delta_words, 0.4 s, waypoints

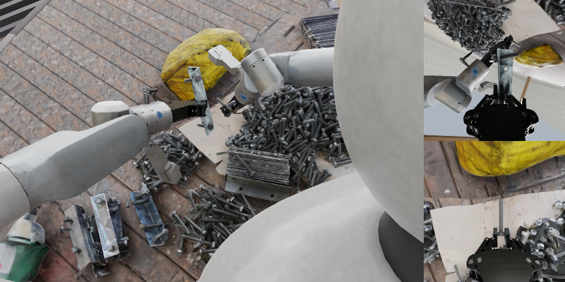R 53 764 610, -21 92 34, 82 -2 56, 14. L -22 595 494, 54 53 66, -84 36 40, 3. Camera 811, 0 83 56, 100 0 0

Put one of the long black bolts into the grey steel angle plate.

R right 10 up 60 near 20 ccw 17 tipright 4 close 14 L left 8 up 6 near 10 tipaway 12 cw 10 tipright 3 close 3
